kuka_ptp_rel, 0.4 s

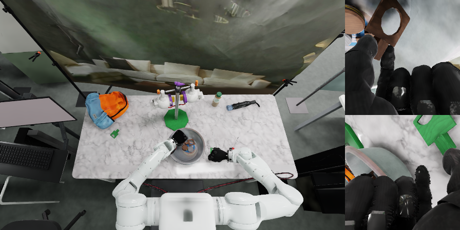R joints -78 -23 40 -90 -114 -13 -51, 320 -247 52, 23 -6 -97, -22 -97 0, 29, tips -26 -146 182, -19 -176 177, -14 -128 91, -2 -131 77, 6 -133 70. L joints 77 -68 -46 -89 79 -12 -11, 423 -34 62, -15 -34 -93, 91 -42 0, 12, tips -25 153 192, -10 160 186, -29 126 96, -17 127 82, -2 122 75. Camera 47 55 1313, 43 -1 -90, -1 -100 0

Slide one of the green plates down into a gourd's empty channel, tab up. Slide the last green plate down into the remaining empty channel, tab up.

R: GRIP(31.3)
L: PTP_REL {A1 -0.30, A2 0.07, A3 0.03, A4 0.10, A5 -0.14, A6 -0.59, A7 -0.10}
L: GRIP(30.6)
L: SET_thumb({thumb_x -7.6, thumb_y -7.3, thumb_z 3.2})
L: SET_index({index_x -5.9, index_y 10.5, index_z 6.1})
